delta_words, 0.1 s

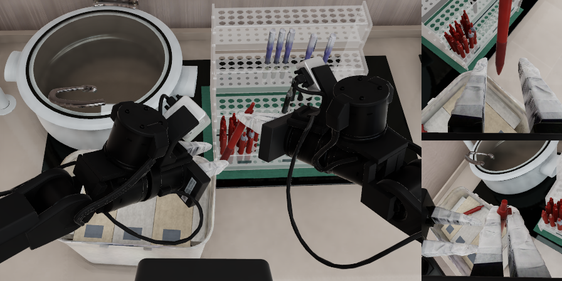R 59 535 363, -72 36 60, 70 43 57, 9. L 11 579 323, 67 53 52, 63 -4 -77, 32. Camera 854, 1 86 52, 100 -2 0

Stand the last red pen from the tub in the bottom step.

R right 27 down 25 away 27 tipaway 6 ccw 3 tipright 6 close 9 L left 54 down 9 away 2 tipnear 6 ccw 4 tipleft 9 open 14
